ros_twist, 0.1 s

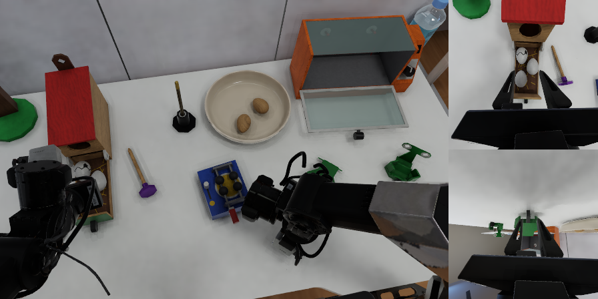R 261 -168 36, 45 -42 -79, 69 73 1, 29. L 344 290 92, 68 6 -73, 9 -100 0, 50. Camera 82 49 673, 44 -8 -89, -18 -98 0

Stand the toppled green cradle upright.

right_twist: {linear: {x: 0.035, y: -0.020, z: -0.048}, angular: {x: 0.03, y: -0.03, z: 0.01}}
right_gripper: {position: 0.028}
left_twist: {linear: {x: 0.114, y: 0.038, z: -0.057}, angular: {x: -0.01, y: 0.05, z: 0.40}}
left_gripper: {position: 0.048}
